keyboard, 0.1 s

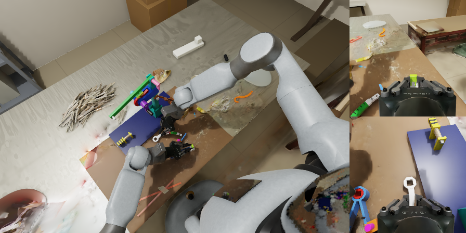R -77 937 344, -42 87 -26, -53 0 85, 14. L 85 901 267, 80 50 33, 39 0 -92, 16. Camera 960, 0 90 44, 100 0 0

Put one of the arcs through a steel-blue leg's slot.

R> d2 w1 e2 x14 L> r1 x16
